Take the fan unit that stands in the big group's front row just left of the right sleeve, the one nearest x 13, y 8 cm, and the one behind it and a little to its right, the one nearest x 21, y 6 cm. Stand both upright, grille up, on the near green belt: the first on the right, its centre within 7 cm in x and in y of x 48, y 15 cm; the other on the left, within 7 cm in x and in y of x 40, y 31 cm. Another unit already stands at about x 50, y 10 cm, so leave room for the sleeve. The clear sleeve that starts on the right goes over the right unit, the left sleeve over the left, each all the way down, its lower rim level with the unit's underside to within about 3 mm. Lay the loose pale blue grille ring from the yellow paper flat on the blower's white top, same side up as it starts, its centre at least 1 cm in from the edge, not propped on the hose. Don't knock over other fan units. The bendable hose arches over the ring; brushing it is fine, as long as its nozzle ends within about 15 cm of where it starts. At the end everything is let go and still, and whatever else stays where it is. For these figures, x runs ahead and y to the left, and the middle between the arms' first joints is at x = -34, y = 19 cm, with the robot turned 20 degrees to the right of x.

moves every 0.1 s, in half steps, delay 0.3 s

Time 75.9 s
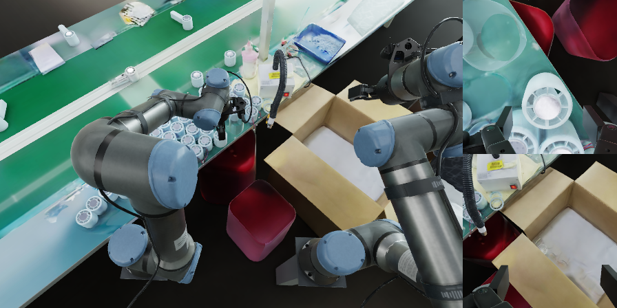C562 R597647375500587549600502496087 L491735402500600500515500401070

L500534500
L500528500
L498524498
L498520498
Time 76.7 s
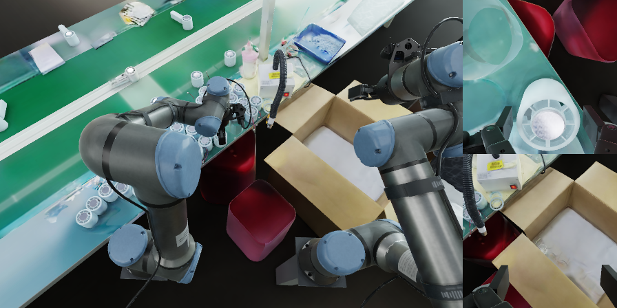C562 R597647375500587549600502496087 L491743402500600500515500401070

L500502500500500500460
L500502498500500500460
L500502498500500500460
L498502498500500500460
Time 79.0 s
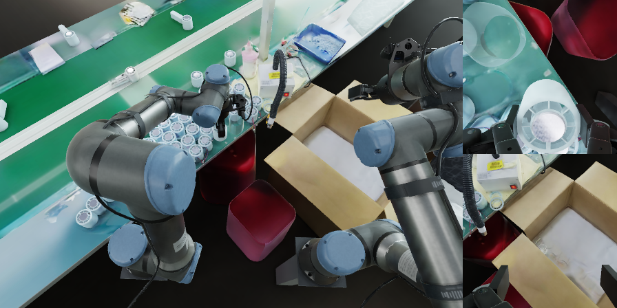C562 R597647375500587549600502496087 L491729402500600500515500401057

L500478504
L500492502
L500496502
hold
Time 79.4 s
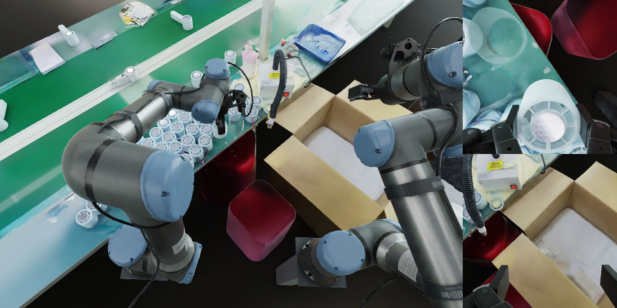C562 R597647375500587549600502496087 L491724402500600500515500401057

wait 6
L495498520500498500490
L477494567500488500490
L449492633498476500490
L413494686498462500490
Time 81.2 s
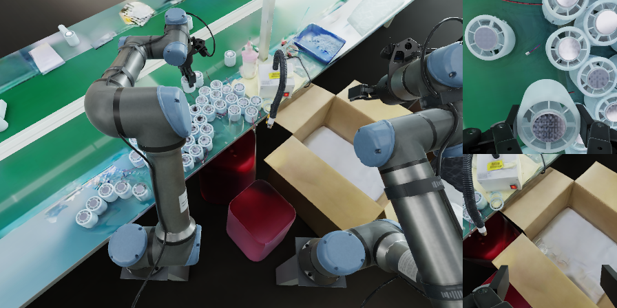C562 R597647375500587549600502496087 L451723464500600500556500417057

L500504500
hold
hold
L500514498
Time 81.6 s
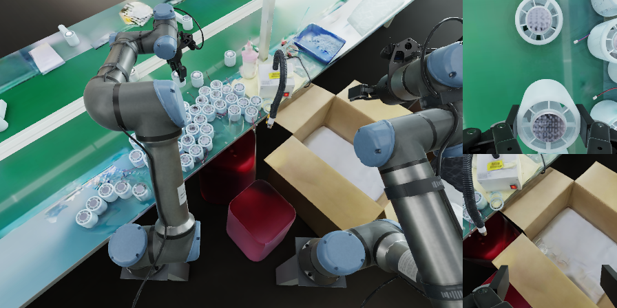C562 R597647375500587549600502496087 L442725471500600500561500421057

L500526498
L500536498
L502530500
L502530500
L500532500
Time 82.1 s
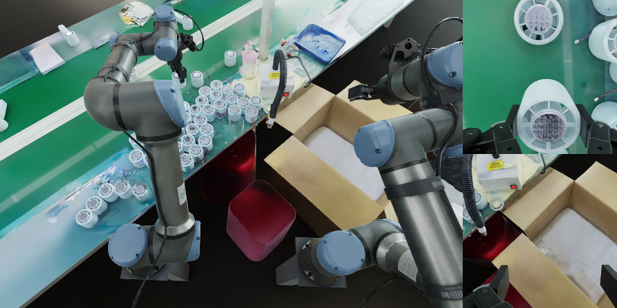C562 R597647375500587549600502496087 L442727471500600501561501421057

L500538498
L500538498
L502538498
L502538498
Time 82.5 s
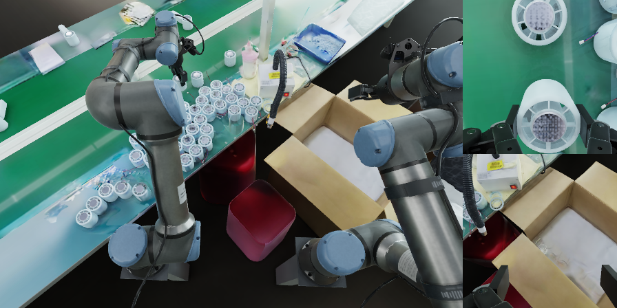C562 R597647375500587549600502496087 L442732471500600501562501421057

L500536498
L500528498
L500522498
L502518498
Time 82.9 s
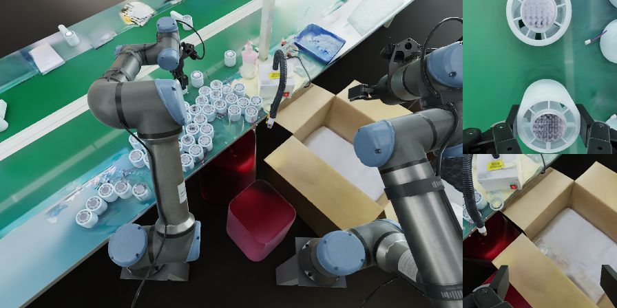C562 R597647375500587549600502496087 L442738471500600501562501421057

L502518498
L500512500
L500508498
L500504498498500500522
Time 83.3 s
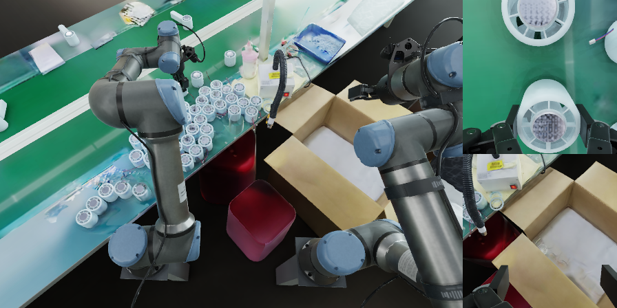C562 R597647375500587549600502496087 L442742471500600501562500421057

L502504500498500500522
L502502500498500500522
L500504500500500500514
hold
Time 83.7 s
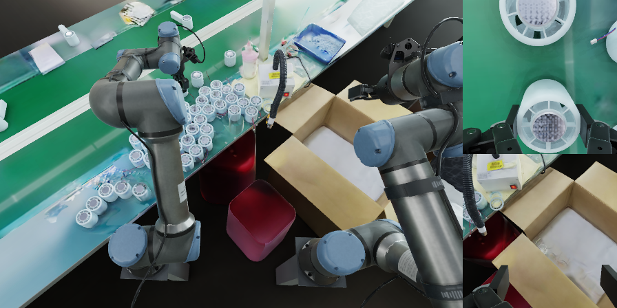C562 R597647375500587549600502496087 L442742471500600500562500421060

hold
hold
hold
hold
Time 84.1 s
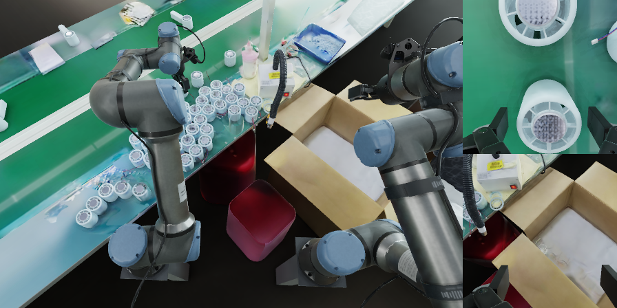C562 R597647375500587549600502496087 L442743471500600500562500421078

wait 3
L500486500
L500474500
L500472500
L500472500
L500470500
L500464500
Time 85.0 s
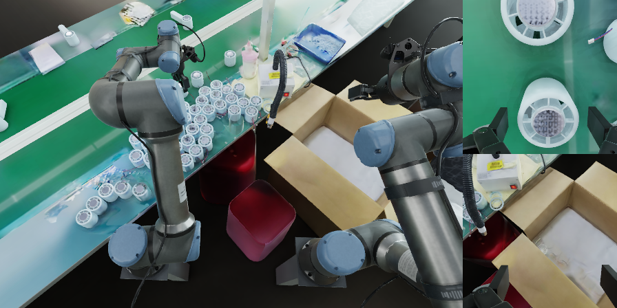C562 R597647375500587549600502496087 L442741471500600500562500421078

L500466500
L500476500
L500476500
L500472500
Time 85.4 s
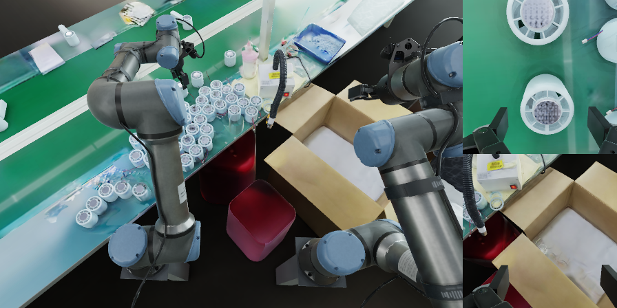C562 R597647375500587549600502496087 L442735471500600500562500421078

L500470500
L500484502
L500494500
hold
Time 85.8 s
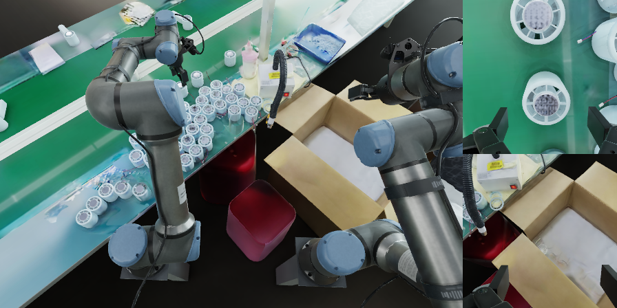C562 R597647375500587549600502496087 L442730471500600500562500421078

hold
hold
L512500495500498500500
L541500481500492500500
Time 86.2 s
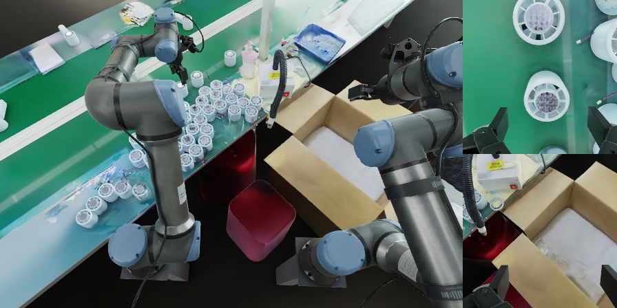C562 R597647375500587549600502496087 L442729471500600500562500421078

L585498462500486500500
L623494438500480500500
L650492416500476500500
L666494397500472500500
L669496382500470500500
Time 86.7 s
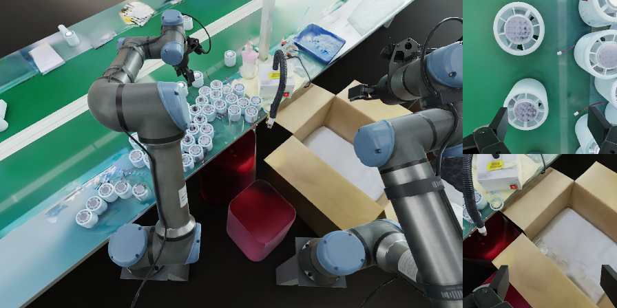C562 R597647375500587549600502496087 L452729466500600500566500425078

L661496371500470500500
L648498364500470500500
L628500369500472500500
L602502385500476500500
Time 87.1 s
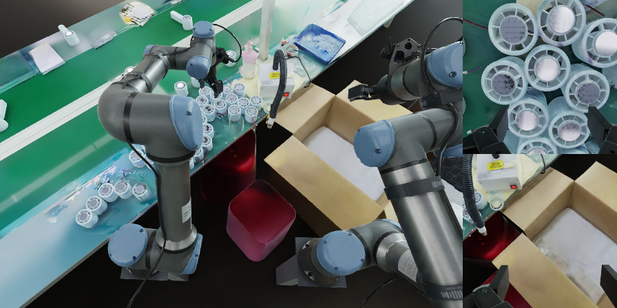C562 R597647375500587549600502496087 L478728450500600500577500436078

L575502409500482500500
L546500441500488500500
L520500473
L504500494
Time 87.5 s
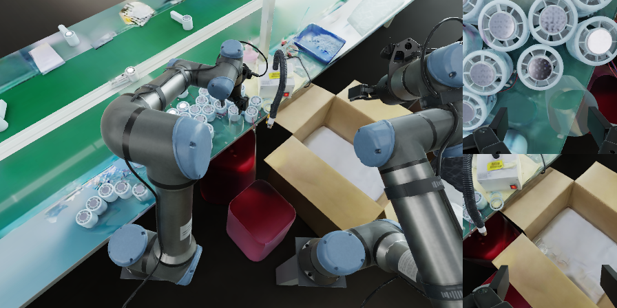C562 R597647375500587549600502496087 L504728425500600499587500452078

hold
hold
hold
L498514500
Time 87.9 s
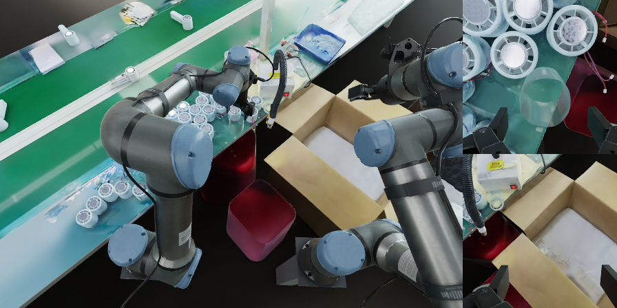C562 R597647375500587549600502496087 L508727419500600499589500455078

L498524500
L498534500
L498534500
L498526500
L498524500
L500528500
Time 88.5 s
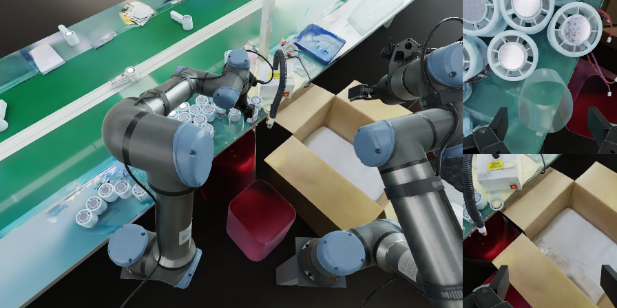C562 R597647375500587549600502496087 L508731419500600500589500455078

L500534500
L500528500
L498522500
L498522500
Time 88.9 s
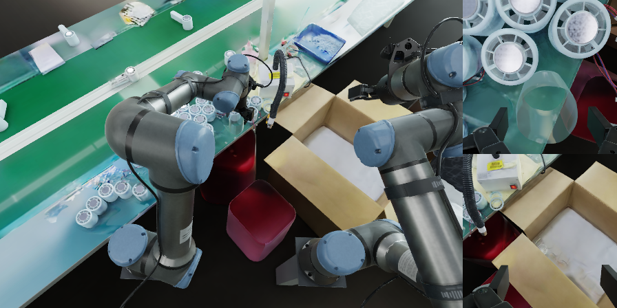C562 R597647375500587549600502496087 L508735419500600500589500455078

L500516500
L500508500
L500502500500500500460
L500502500500500500460
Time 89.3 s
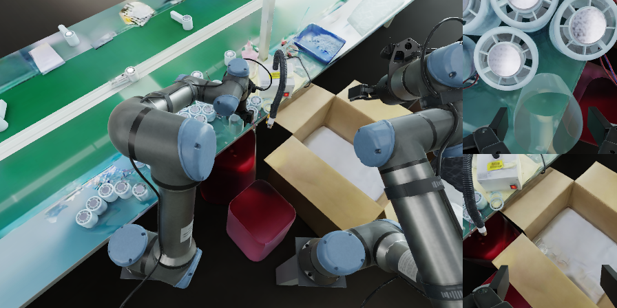C562 R597647375500587549600502496087 L508740419500600500589500455078

L500502500500500500460
L500502500500500500460
L500502500500500500460
L500502500500500500460
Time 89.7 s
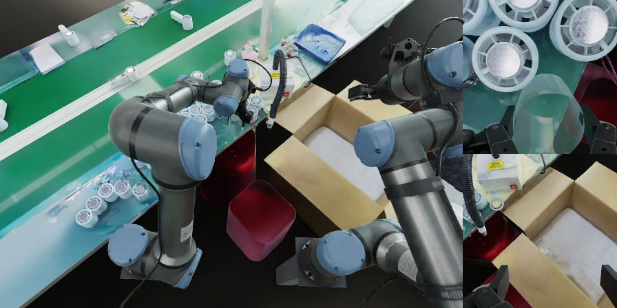C562 R597647375500587549600502496087 L508741419500600500589500455064

L500502500500500500460
hold
hold
hold
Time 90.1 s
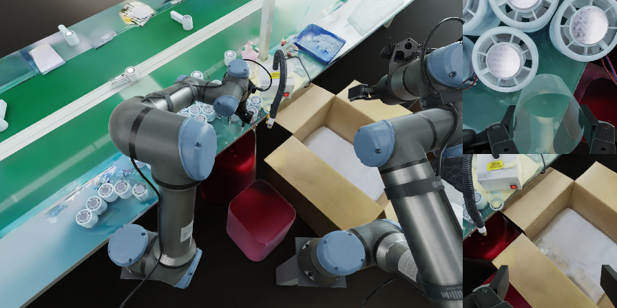C562 R597647375500587549600502496087 L508741419500600500589500455063

hold
L500490498
L500478498
L500466498
L500468502
L500468502
L500468502
L502462504
L500464502
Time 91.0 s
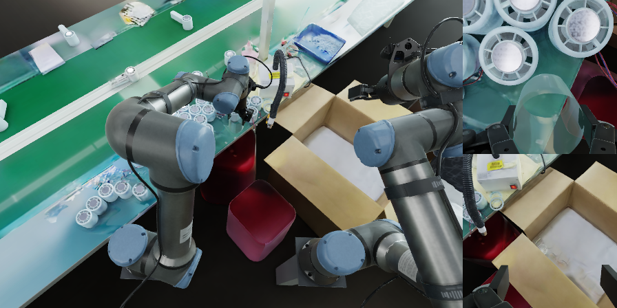C562 R597647375500587549600502496087 L507736419500600499589500455063

L500462502
L500464502
L500472502
L500472502
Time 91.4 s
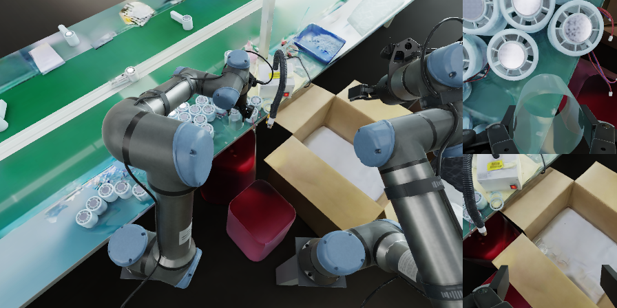C562 R597647375500587549600502496087 L507730419500600499589500455063

L500468502
L500462502
L500470502
L500482502
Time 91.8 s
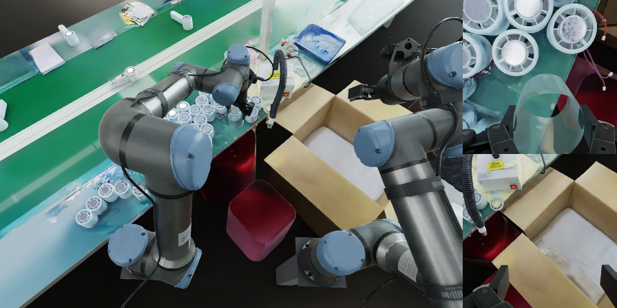C562 R597647375500587549600502496087 L507725419500600499589500455063

L500492502
L500496502
L500496502
hold
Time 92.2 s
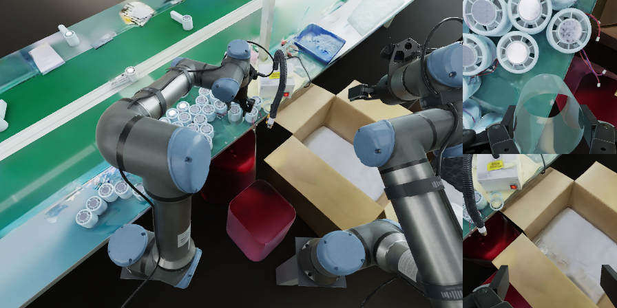C562 R597647375500587549600502496087 L508721419500600499589500455063

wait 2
L480498529
L421494601
L333496685
L251500733
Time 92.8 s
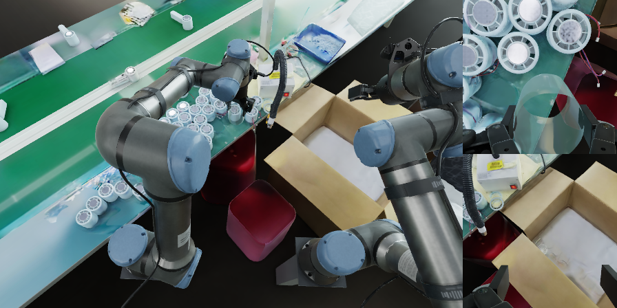C562 R597647375500587549600502496087 L507721420500600500589500455063

L319506654
L306508631
L300510610
L290510612
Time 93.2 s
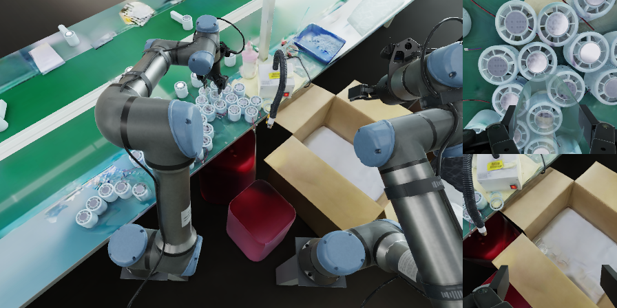C562 R597647375500587549600502496087 L477719451500600500589500455063

L403510543
L477506508
L500504498
L502504498
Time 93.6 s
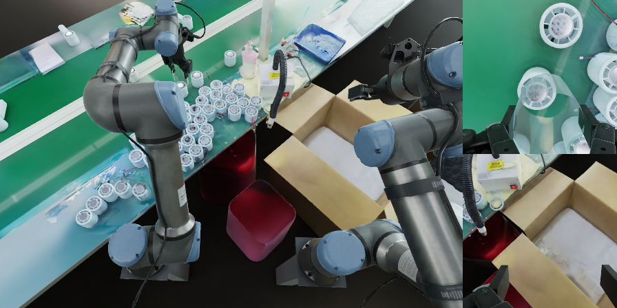C562 R597647375500587549600502496087 L443720470500600500589500455063

L502504498
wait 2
L500514500
L500524500
L500528500
L500524500
L500522500
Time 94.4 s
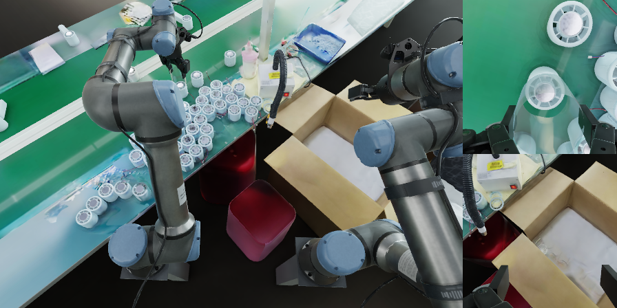C562 R597647375500587549600502496087 L442722471500600500589500455063

L500524500
L500526500
L500526500
L500524500
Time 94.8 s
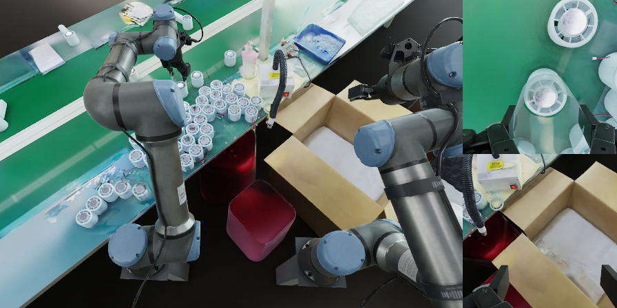C562 R597647375500587549600502496087 L442726471500600500589500455063

L500522500
L500520500
L500518500
L500516500
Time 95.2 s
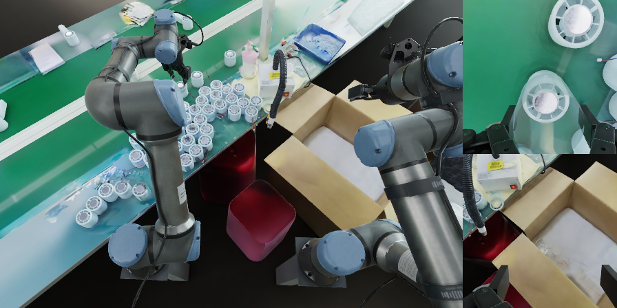C562 R597647375500587549600502496087 L442731471500600500589500455063

L500512500
L500512500
L500512500
L500512500
